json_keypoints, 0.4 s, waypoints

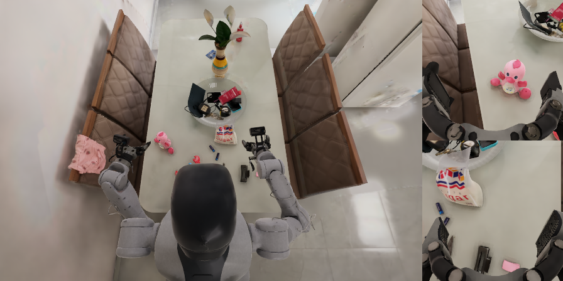R 455 -246 252, 80 11 -59, 14 -99 0, 121. L 453 355 268, 93 -23 -27, -24 -97 -1, 121. Camera 44 -36 1237, 38 1 -93, 0 -100 -1
{"right": {"points": [358.6, -259.1, 322.1, 445.2, -175.9, 251.9, 464.5, -315.2, 251.5]}, "left": {"points": [341.4, 383.1, 300.8, 436.4, 287.3, 267.2, 470.5, 423.7, 268.7]}}

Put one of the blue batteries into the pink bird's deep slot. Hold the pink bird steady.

{"right": {"points": [350.0, -246.2, 303.1, 430.4, -182.3, 227.5, 451.5, -265.7, 228.4]}, "left": {"points": [350.2, 381.4, 298.7, 441.1, 292.6, 255.7, 475.6, 407.3, 258.7]}}
